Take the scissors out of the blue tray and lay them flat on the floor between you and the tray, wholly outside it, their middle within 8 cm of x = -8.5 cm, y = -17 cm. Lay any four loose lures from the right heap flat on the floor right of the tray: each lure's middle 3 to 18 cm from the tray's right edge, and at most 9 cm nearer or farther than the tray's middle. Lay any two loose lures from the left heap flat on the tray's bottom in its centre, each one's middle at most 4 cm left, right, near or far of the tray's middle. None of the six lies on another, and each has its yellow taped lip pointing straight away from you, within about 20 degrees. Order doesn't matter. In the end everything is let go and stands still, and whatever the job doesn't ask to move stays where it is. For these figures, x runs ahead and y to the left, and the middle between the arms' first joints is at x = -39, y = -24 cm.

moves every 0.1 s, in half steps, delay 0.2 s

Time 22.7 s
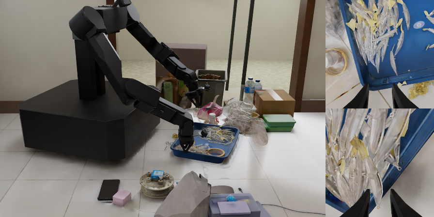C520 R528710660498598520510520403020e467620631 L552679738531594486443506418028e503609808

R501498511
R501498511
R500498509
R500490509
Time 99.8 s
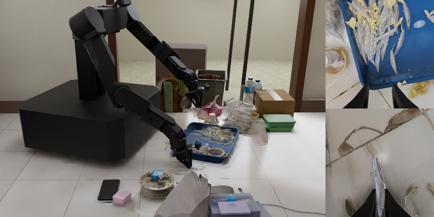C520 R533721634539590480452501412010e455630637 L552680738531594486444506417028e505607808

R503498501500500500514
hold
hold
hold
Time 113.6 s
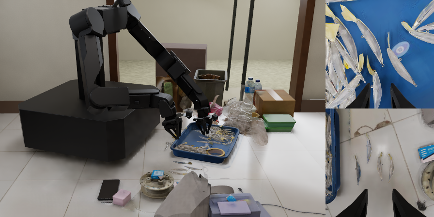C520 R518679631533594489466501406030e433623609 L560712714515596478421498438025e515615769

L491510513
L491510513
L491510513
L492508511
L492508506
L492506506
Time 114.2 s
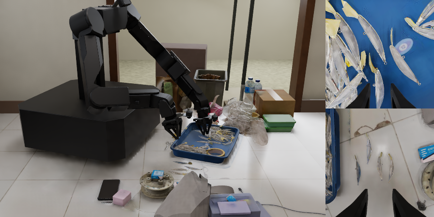C520 R518679631533594489466501406030e433623609 L560713715515597479421499439025e515615769

L494506505
L497504504
hold
hold
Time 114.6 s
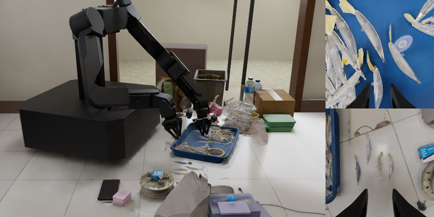C520 R518679631533594489466501406030e433623609 L559714715514597479421499439025e515615769

L498506505
L496512511
L492520515
L490524516
L490520512
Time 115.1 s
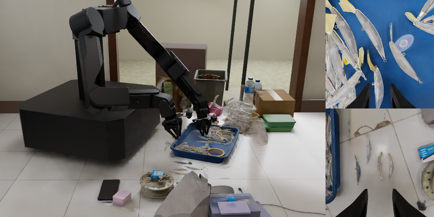C520 R518679631533594489466501406030e433623609 L559716717515597479421499439025e515616770

L492516506
L492512497
L493510495
L490508489
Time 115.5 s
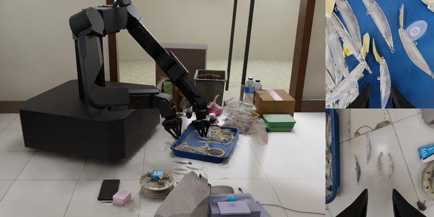C520 R518679631533594489466501406030e433623609 L559719721515597480421500438025e514616770

L491508487
L492506488
L493506490
L493504490
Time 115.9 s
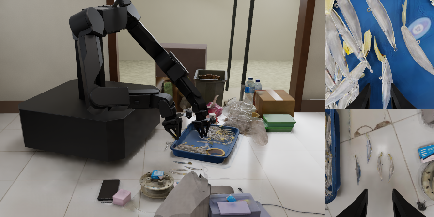C520 R518679631533594489466501406030e433623609 L558719721515597480421499439025e514616769

L493504490
L494502487
L496500491
hold
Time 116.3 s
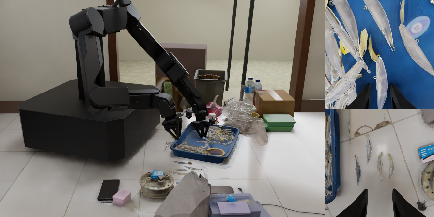C520 R518679631533594489466501406030e433623609 L558720720515597480421499439025e514617769

hold
hold
L500498500500500500481
L501498502500500500481
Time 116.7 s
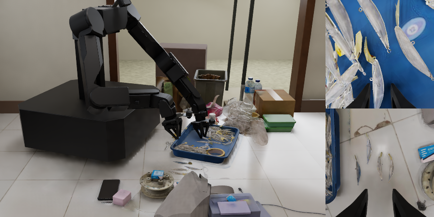C520 R518679631533594489466501406030e433623609 L557720719514597480421499439025e514617768

L501500502500500500493
L502500504501500497495
L502500504502500499495
L497500499498500501495
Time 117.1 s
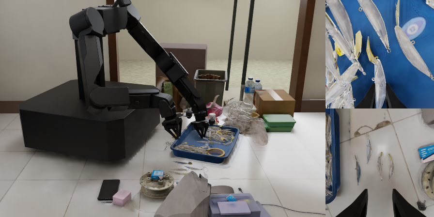C520 R518679631533594489466501406030e433623609 L557720719515597480421499439012e514617768

L496498502
L493498504
L487496506
L487496515
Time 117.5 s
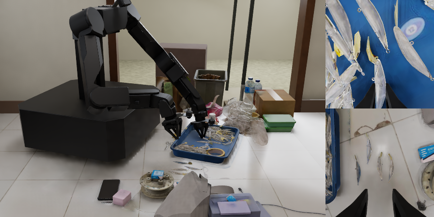C520 R518679631533594489466501406030e433623609 L556720718514597479420499440012e513617769

L488486517
L489476514
L496458506
L504444498
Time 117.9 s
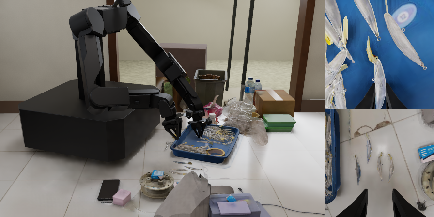C520 R518679631533594489466501406030e433623609 L552719721514597481420500440012e512618773

L510456493
L511476490
L510490497
L511492499
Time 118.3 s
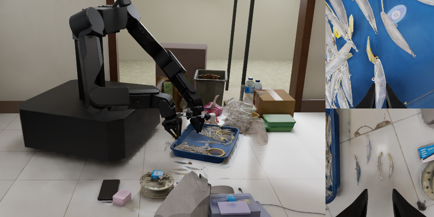C520 R518679631533594489466501406030e433623609 L551713721514597481420500441012e512616780

L511492499
L511492499
L509492500
L507494501
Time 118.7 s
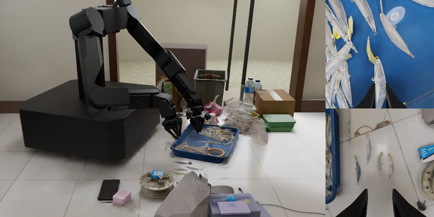C520 R518679631533594489466501406030e433623609 L551713721514597480420499440012e512616780

L507494501
L506498504
L504498503
hold
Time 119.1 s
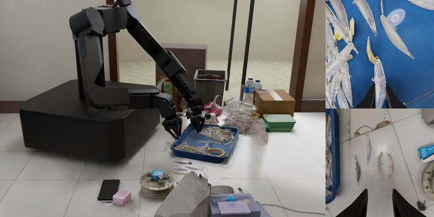C520 R518679631533594489466501406030e433623609 L552712721514597480420499440012e512616781

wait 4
L502500477500488500490
L502498454500474500490
L495500400497464499490
L485502353494460501490
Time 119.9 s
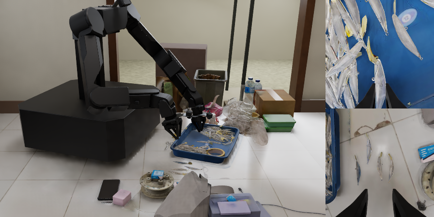C520 R518679631533594489466501406030e433623609 L556711723518597485428503430012e511618776

L476518367490460503490
L488528417496458500490
L497542481504472503490
L496548509504490504490
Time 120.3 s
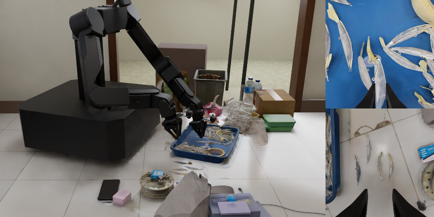C520 R518679631533594489466501406030e433623609 L554712697524596485452498412012e508622761

L496538513
L496522502
L494508483
L496500478
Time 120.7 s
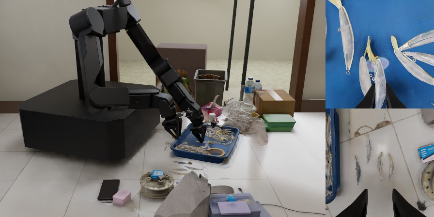C520 R518679631533594489466501406030e433623609 L554720703524597490457501410012e507624755

L500498482
L501496484
L500496482
L500496482
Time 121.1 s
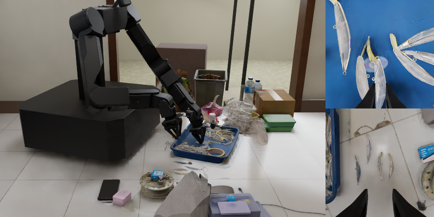C520 R518679631533594489466501406030e433623609 L554720702523597489457500410012e507624753

L499496485
L499498494
hold
hold
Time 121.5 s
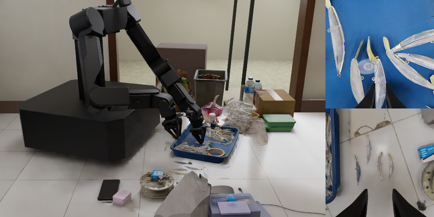C520 R518679631533594489466501406030e433623609 L553719700523597489457500410012e507624752

hold
L500500500500502500514
L500500500500502500511
L501500502502500499509
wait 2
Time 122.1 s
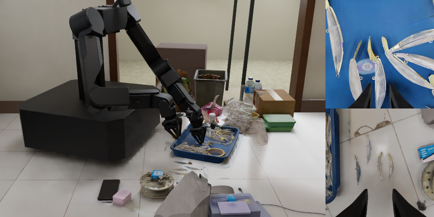C520 R518679631533594489466501406030e433623609 L553719699523597488456499410022e507624752

hold
L500492500
L500484500
L501454497496500497500
L501430502495498494500
L495416522493498490500
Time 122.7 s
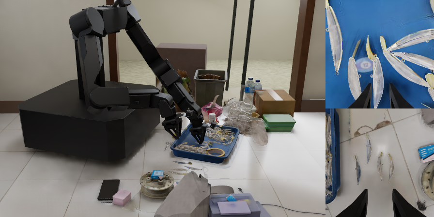C520 R518679631533594489466501406030e433623609 L553717698522597489458500409022e507623754

L472418529493498495500
L460416527491500496500
L466408521489500492500
L467406523489498492500
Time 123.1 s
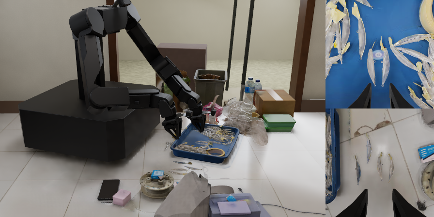C520 R518679631533594489466501406030e433623609 L552698704527596489462500407022e507623770

L468408529490498494500
L471424528493500495500
L477438525493498495500
L480468514
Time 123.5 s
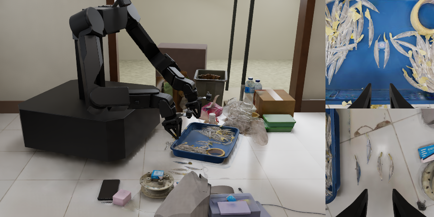C520 R518679631533594489466501406030e433623609 L549683708532594486465498406022e506621781

L485492510
L491504513
L491506513
L491506513
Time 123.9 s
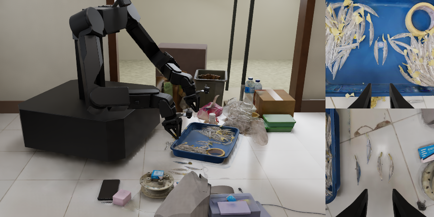C520 R518679631533594489466501406030e433623609 L547676708534593483465495406022e506620785

L495504512
L500500509
hold
hold
